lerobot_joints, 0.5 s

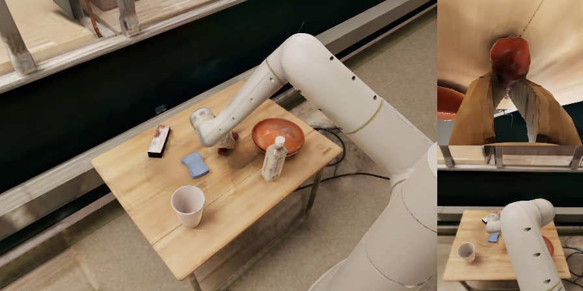R joints 22 58 27 81 -59 72 -37, 672 -70 21, 23 -55 -80, 92 38 0, 42. Camera 20 542 952, 52 -45 -73, -65 -76 0
{"j1.pos": 21.8, "j2.pos": 57.8, "j3.pos": 26.6, "j4.pos": 80.8, "j5.pos": -59.0, "j6.pos": 72.2, "j7.pos": -36.5, "grip.pos": 29}

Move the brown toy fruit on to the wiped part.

{"j1.pos": 21.5, "j2.pos": 53.8, "j3.pos": 26.9, "j4.pos": 81.8, "j5.pos": -56.8, "j6.pos": 73.9, "j7.pos": -38.8, "grip.pos": 0}
